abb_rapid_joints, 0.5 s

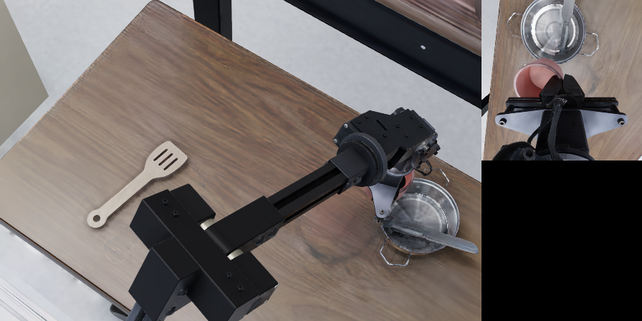R joints -13 30 -8 4 65 -125, 401 -87 109, 7 2 -100, -94 -34 -7, 6. Camera 19 -169 904, 36 27 -90, 60 -80 0
MoveAbsJ [-13.1,30.2,-7.9,3.6,65.0,-124.7], vmax, fine, tool0;
g_MoveTo 6.4;

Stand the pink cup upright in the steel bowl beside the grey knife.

MoveAbsJ [-18.8,39.5,-21.8,4.2,69.6,-130.0], vmax, fine, tool0;
g_MoveTo 0.0;
